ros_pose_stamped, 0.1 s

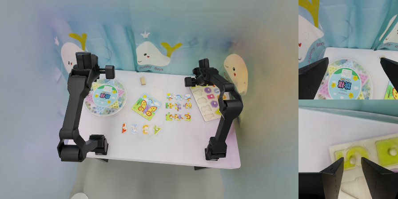R 457 -259 33, 34 4 -94, 11 -99 0, 29. L 351 316 299, 78 3 -62, 2 -100 -1, 86. Camera -149 42 953, 46 1 -89, 5 -100 1
right_pose: {position: {x: 0.4572, y: -0.2587, z: 0.0328}, orientation: {x: -0.983, y: -0.056, z: -0.174, w: 0.009}}
right_gripper: {position: 0.0286}
left_pose: {position: {x: 0.3507, y: 0.3156, z: 0.2993}, orientation: {x: -0.900, y: -0.008, z: -0.436, w: 0.010}}
left_gripper: {position: 0.0860}

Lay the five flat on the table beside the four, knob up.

right_pose: {position: {x: 0.4583, y: -0.2590, z: 0.0255}, orientation: {x: -0.983, y: -0.058, z: -0.174, w: 0.009}}
right_gripper: {position: 0.0283}
left_pose: {position: {x: 0.3507, y: 0.3157, z: 0.2995}, orientation: {x: -0.900, y: -0.008, z: -0.436, w: 0.010}}
